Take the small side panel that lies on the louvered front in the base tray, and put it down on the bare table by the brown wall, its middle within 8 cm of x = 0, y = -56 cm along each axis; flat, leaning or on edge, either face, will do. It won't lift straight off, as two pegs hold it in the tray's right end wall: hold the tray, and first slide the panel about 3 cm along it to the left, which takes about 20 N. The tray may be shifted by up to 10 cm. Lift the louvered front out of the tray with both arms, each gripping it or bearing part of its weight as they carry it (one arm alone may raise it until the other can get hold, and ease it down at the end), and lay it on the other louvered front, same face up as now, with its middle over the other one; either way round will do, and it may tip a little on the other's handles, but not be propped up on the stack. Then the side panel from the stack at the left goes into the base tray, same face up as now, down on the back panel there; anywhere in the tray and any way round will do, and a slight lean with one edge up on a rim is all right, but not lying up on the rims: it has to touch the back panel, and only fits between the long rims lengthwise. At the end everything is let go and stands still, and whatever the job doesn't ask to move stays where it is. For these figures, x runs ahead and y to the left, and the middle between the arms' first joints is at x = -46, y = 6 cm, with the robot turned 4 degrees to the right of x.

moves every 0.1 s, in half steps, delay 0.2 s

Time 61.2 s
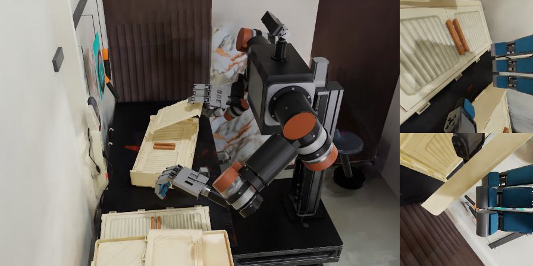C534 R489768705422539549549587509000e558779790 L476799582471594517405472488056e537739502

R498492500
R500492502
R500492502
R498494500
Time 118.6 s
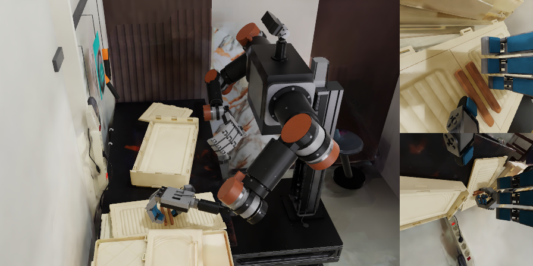C534 R521791642425559470525567570068e518764769 L463820566479597486406476475021e542749503

L500500500500500500540
L500500500500500500530
L500500500500500500516
L500500500500500500508
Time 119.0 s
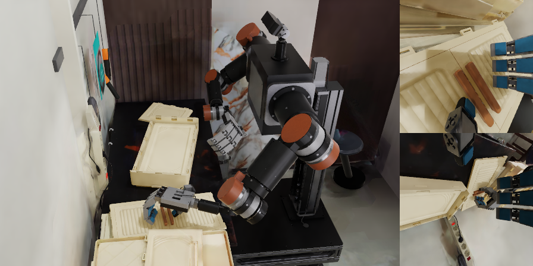C534 R521791642425559470525567570068e518764769 L463820566479597486406476475061e542749503

hold
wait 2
L500476500
L500450500
L497430510
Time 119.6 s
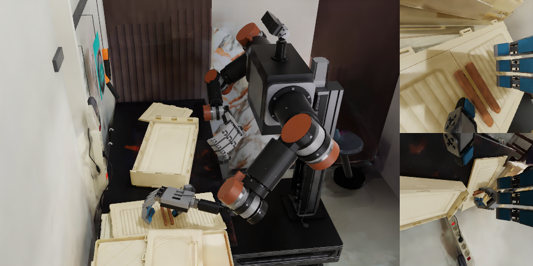C534 R521791642425559470525567570068e518764769 L463819566479597486406476475067e541748503

L494422519
L495452512
L498486502
hold
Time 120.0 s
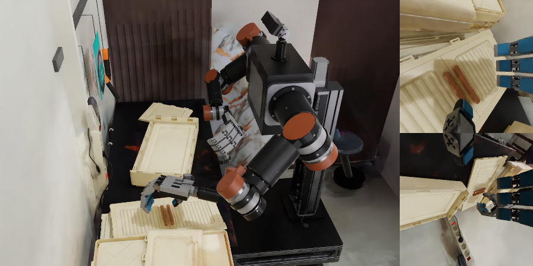C534 R521791642425559470525567570068e518764769 L463805568479597485406476475069e539741500

hold
R497496506496502500500e505506507
R487486525488512497500e523518525
R472476551479526494500e549534548
R459474584473538493500e573542566
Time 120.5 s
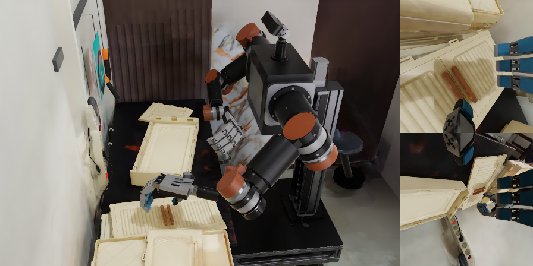C534 R520790644424558470528570566068e522767773 L463805568479597486406476475069e539740499

R447480621475548493500e592540582
R443488657479558494500e607530592
R448498685484564496500e615516593
R460508701492566499500e613500589
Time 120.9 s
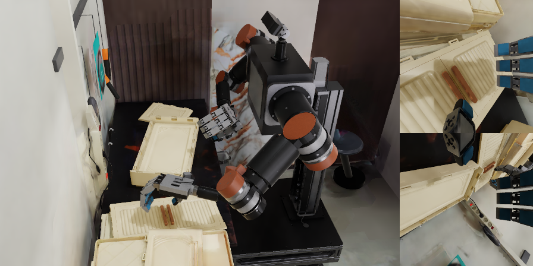C534 R510784665419556484546579541068e536773786 L463805568479597486406476475069e539740499

R476510701498562500500e604486580
R491508678504552500500e587478568
R501506641506540501500e565476551
R505504583504522498500e537484530
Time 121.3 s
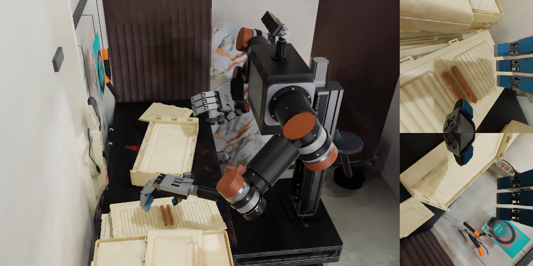C534 R502784711420555524558581509068e559773804 L463805568479597486406476475069e539740499

R503502528502508498500e513492511
R502500504
hold
hold
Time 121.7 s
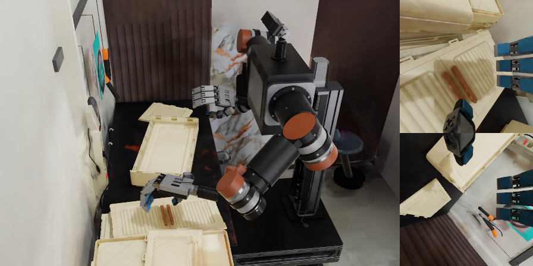C534 R502785721423555533559580505068e566770809 L463805568479597486406476475069e539739499

hold
L498494480500496502500e501494494
L494478425495488510500e505474474
L493456364492478517500e513452455
L498434329492470521500e520436446
L507424324491470523500e524434446
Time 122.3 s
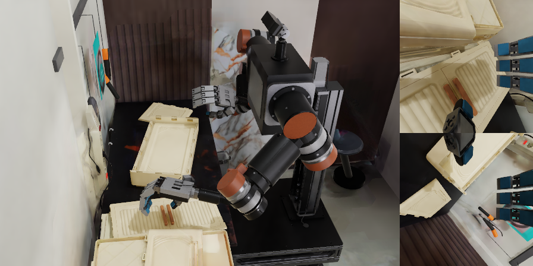C534 R502785721423555533560580505068e566770809 L462799552474595481411469467069e541734494

L514430351494476519500e525442456
L514452405495484512500e517462472
L506480464497494506500e507486489
L501498494
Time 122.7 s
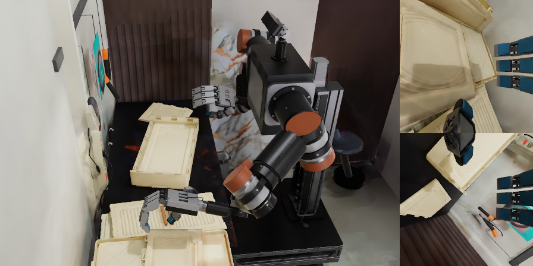C534 R502785721423555533559580505068e566770809 L464786522466589471423455454069e544724486

hold
hold
hold
L504508464496490502500e504508498
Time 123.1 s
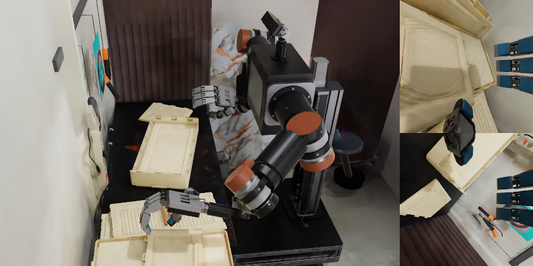C534 R502785721423555533559580505068e566770809 L464785521465589471424455454069e546724484

L516526385485472508500e515526494
L536534335474462513500e523540492
L540526370477470510500e519532494
L520512448492488503500e508514497
L503504492
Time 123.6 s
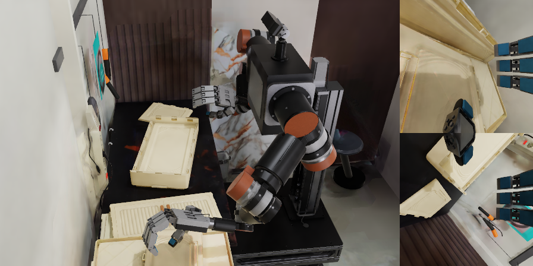C534 R502785721423555533559580505068e566770809 L470790494467581451439442446069e548728484

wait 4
L500502502
L500504504
L500504504
L500504502
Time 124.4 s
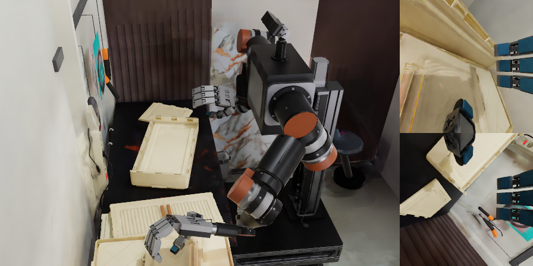C534 R502785721423555533559580505068e566770809 L470791494467581451440442445069e549730484

L500504502
L500504504
L500504504e508508497
L500504504e510510497
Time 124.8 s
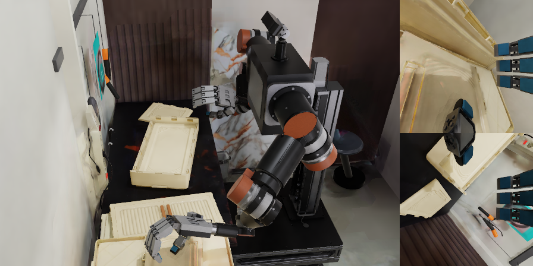C534 R502785721423555533559580505068e566770809 L470792494467581451440442445069e549730484

L500504502
L500504502
L500504502
hold
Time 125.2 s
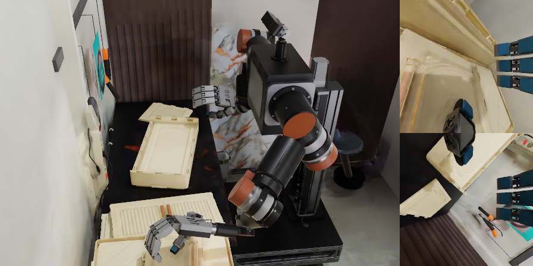C534 R502785721423555533559580505068e566770809 L470793495467581451440442445069e550732484

L500502502
L500504502
hold
L500504500
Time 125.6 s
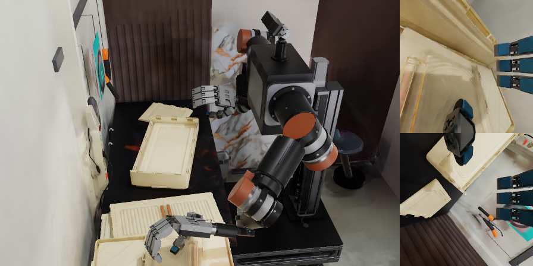C534 R502785721423555533559580505068e566770809 L470793495467581450440442445069e550732484

hold
L500504500
hold
L500504500
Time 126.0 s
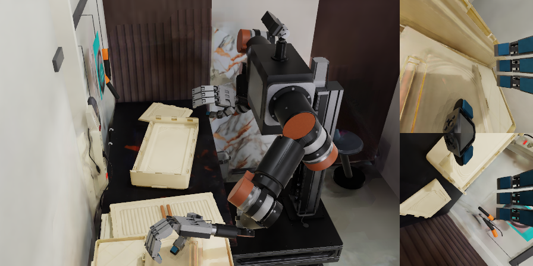C534 R502785721423555533559580505068e566770809 L470794495467581451440442445069e549733484

hold
L500504502
hold
L500502500
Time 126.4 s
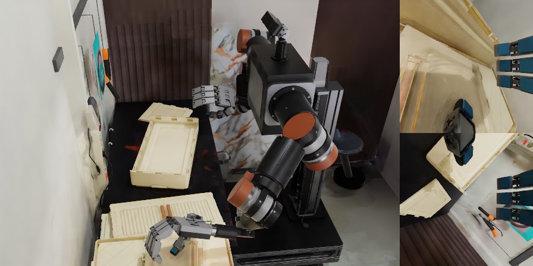C534 R502785721423555533559580505068e566770809 L470795495467581450440442445069e549733485

L500504500
L500504500
L500504500
hold
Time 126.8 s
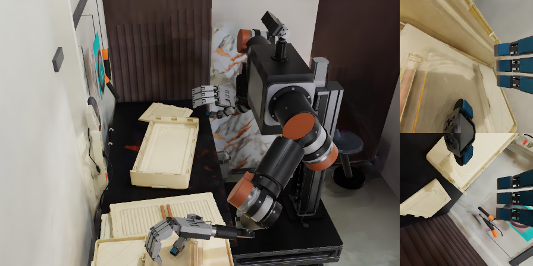C534 R502785721423555533559580505068e566770809 L470795495467581451440442445069e549734485

L500500500
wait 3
L500504500
L500506500
L507504511
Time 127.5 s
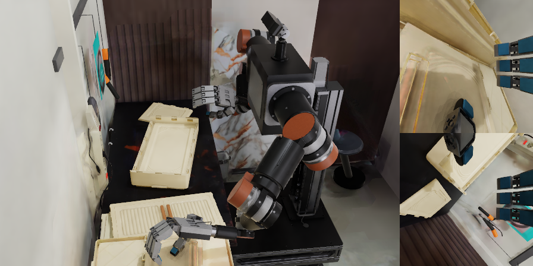C534 R502785721423555533559580505068e566770809 L470796495467581451440442445068e549734485

L512502521
L513502526
L508502517
L508502517
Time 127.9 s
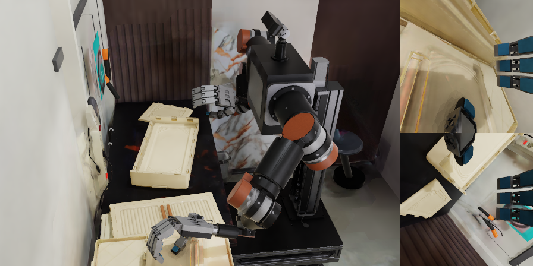C534 R502785721423555533559580505068e566770809 L471796497467580450440442445067e549736486

L512502521
L512502523
L508502517
L508502517
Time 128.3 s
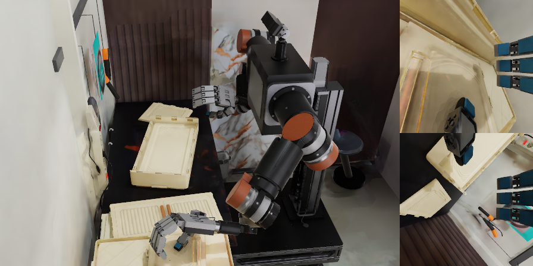C534 R503785721423555533559580505068e566770809 L473796501467580450440442445067e548737487

L508502517
L508502517
L508502515
L506502515
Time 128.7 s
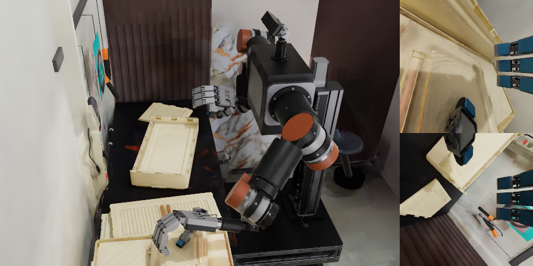C534 R503785721423555533559580505068e566770809 L475796505467580450440442445067e548738488

L505502511
L504476504
L502450502
L498466500
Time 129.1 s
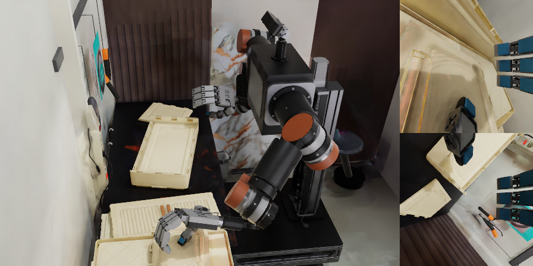C534 R503785721423555533559580505068e566770809 L477795507468581450440442445069e548738489

L498490500
hold
hold
L486494551502510502500e486508517
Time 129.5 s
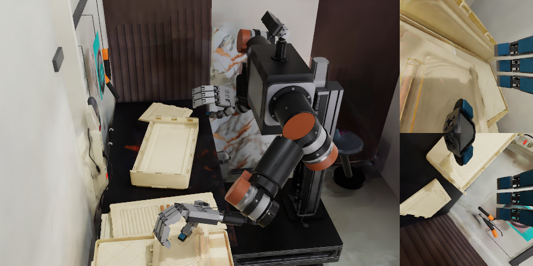C534 R503785721423555533559580505068e566770809 L476790507467581451440442445069e546735488

L466476667503528506500e456526558
L465454748505540513500e436536590
L484452705507534513500e449526579
L497478588506516505500e478508534
L500496518
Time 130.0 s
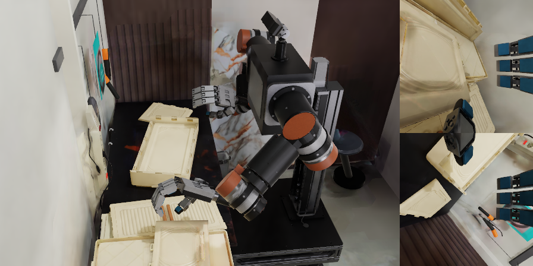C534 R503785721423555533559580505068e566770809 L471783547452579462433439458069e539739499

hold
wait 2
L498500504498498502500e501510506
L495506513493494505500e506532519
L494516521489486509500e516562536
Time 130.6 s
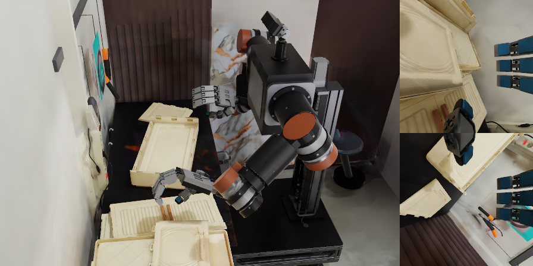C534 R503785721423555533559580505068e566770809 L471782549451579463433439459069e537742503

L499526524485478512500e531586552
L510536519481472510500e545598563
L525546509473464505500e561600571
L543554495468458501500e576596579
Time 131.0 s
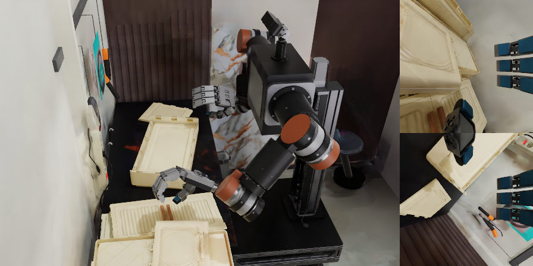C534 R503785721423555533559580505068e566770809 L470787553452568445445428458070e544757513

L562560487464456494500e584584579
L572558482463458488500e585568573
L574552484467464484500e578550563
L564542489473474485500e561534549
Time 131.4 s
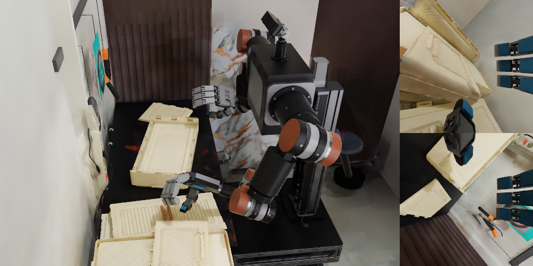C534 R503785721423555533559580505068e566770809 L480796551472552419456418463070e557773527

L539526494483484490500e537518530
L514510498494494495500e515506514
L504502500
hold
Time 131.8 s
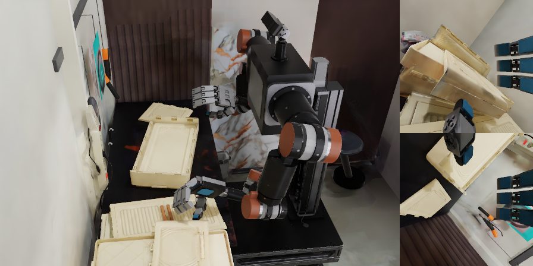C534 R503785721423555533559580505068e566770809 L491803549491539408454417470070e568780536

hold
hold
L497502488500500500489
L494502477500500500489
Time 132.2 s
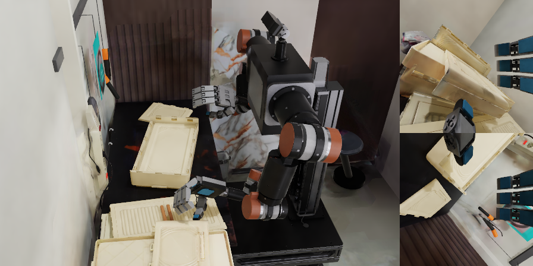C534 R503785721423555533559580505068e566770809 L491803549491539408454417469070e568780535

L493500473
L493500475
L492500477
L494500479
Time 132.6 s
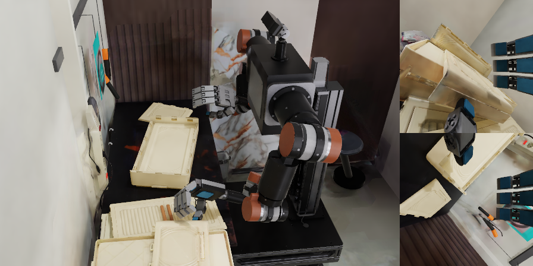C534 R503785721423555533559580505068e566770809 L490803544491539408454417469057e568779532

L496500481
L496500483
L496500485
L496500485
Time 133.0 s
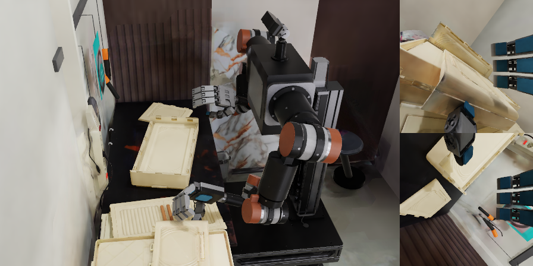C534 R503785721423555533559580505069e566770809 L489804540491539408454417469057e568779529

L497500488
L497500490
L497500490
L497500490
